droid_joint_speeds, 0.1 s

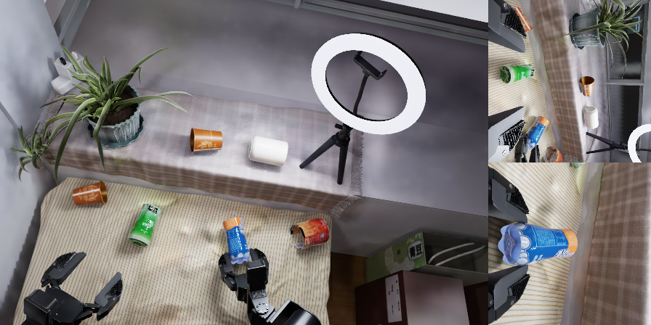R joints -28 -41 79 -92 -57 -5 -37, 453 -94 35, 79 26 -55, 31 -95 0, 66. L joints 54 23 18 -149 24 22 -11, 330 228 267, 87 -32 -38, -35 -94 0, 82. Camera 167 24 1144, 47 -8 -88, 11 -98 15

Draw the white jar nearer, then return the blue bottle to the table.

[0.01, 0.00, 0.00, 0.01, 0.00, 0.00, 0.01, 0.28, 0.00, 0.00, 0.00, 0.00, 0.00, 0.00, 0.00, 0.00]
